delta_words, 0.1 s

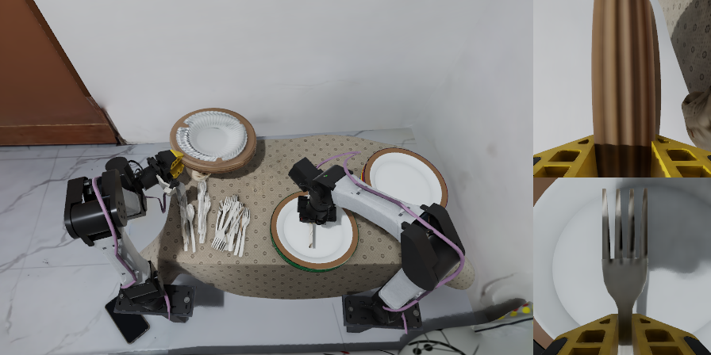R 150 869 381, -2 100 8, 100 3 -7, 8. L -242 826 553, 75 8 65, -4 100 -7, 29. Camera 965, 2 86 51, 100 -2 0

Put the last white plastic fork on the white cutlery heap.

R left 37 up 4 away 4 cw 5 tipleft 1 close 6 L tipaway 0 close 29
